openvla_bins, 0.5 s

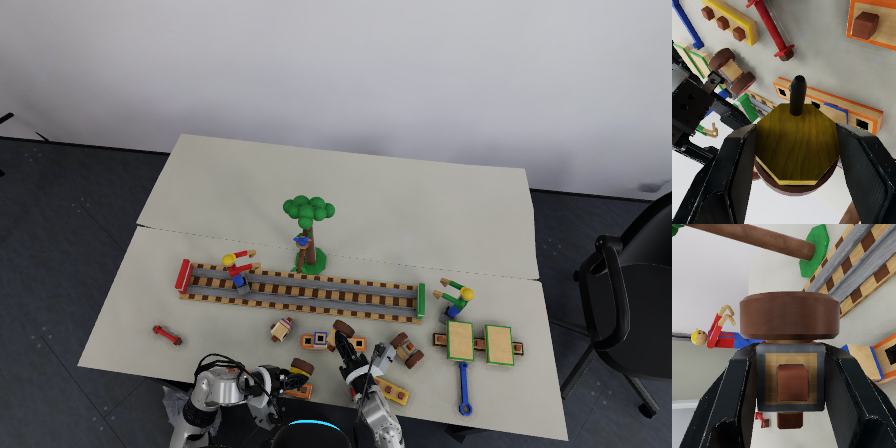R 12 259 948, -40 -65 65, 32 56 76, 31. L -85 332 913, 70 12 70, -71 7 70, 43. Camera 1073, 1 -49 -87

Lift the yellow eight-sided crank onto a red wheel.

129 128 129 128 129 129 0 148 127 134 160 110 161 0
